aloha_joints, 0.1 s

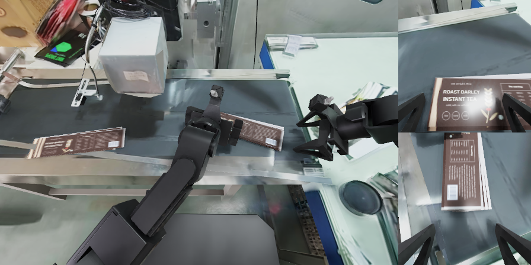R joints -8 48 14 -106 -58 47 67, 442 -235 41, 21 54 -82, 93 -36 0, 78. L joints 6 -2 -40 107 1 20 -56, 509 -25 24, 75 -32 -58, -36 -93 5, 99. Torso joints 142. Base. Camera 219 26 445, 50 0 -86, 1 -100 0
[0.104, -0.026, -0.697, 1.872, 0.012, 0.353, -0.985, 0.99, -0.145, 0.844, 0.241, -1.842, -1.020, 0.829, 1.171, 0.78, 0.142, 0.000, 0.000, 0.000]

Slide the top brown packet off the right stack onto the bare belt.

[0.103, -0.026, -0.697, 1.867, 0.012, 0.353, -0.976, 0.99, -0.145, 0.844, 0.241, -1.842, -1.019, 0.829, 1.171, 0.79, 0.142, 0.000, 0.000, 0.000]
